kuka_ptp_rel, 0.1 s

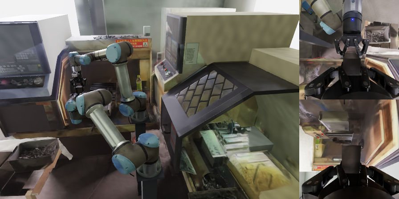R joints 215 -25 64 -210 -126 6, -511 483 507, 1 99 -13, -100 1 0, 52. L joints 231 -80 96 -102 -85 52, -510 490 538, 0 -13 -99, -100 0 0, 52. Camera -108 -1063 1223, 13 88 -47, 99 -14 0

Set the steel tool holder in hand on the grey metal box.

R: PTP_REL {A1 -0.12, A2 0.28, A3 -0.20, A4 -0.58, A5 0.27, A6 -0.17}
R: GRIP(12.1)
L: PTP_REL {A1 0.17, A2 -0.02, A3 0.02, A4 -0.15, A5 -0.49, A6 0.16}
L: GRIP(12.5)
